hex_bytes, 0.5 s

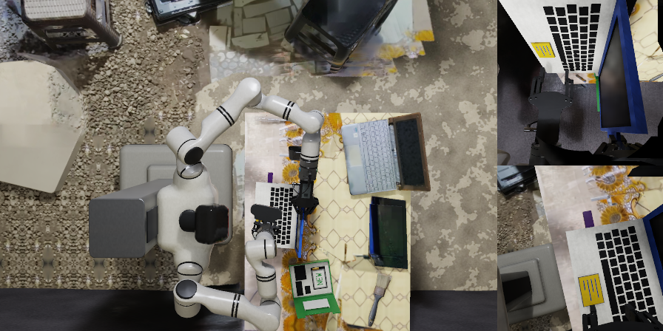R 47 1864 -255, 5 100 8, 98 -4 -21, 46. L 162 1733 -211, -6 35 -94, 100 0 -6, 6. Camera 1998, -1 100 -3, 100 1 0

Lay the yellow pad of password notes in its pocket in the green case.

8C675982B84776F71D3FD800800800800800800FFF
